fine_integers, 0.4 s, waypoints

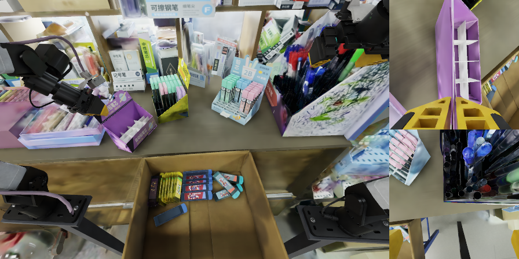R 275 -352 299, 45 -3 -89, -2 -100 2, 94. L 259 295 134, 21 -58 -78, -39 -79 48, 2. Camera -149 -28 492, 69 5 -72, 5 -100 -2
27471,-35152,29925,30331,-200,7182,9400,25892,29544,13357,24881,-4268,4313,244

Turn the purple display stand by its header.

27477,-35151,29934,30330,-205,7190,9400,28098,28260,14441,23019,-8894,3699,162
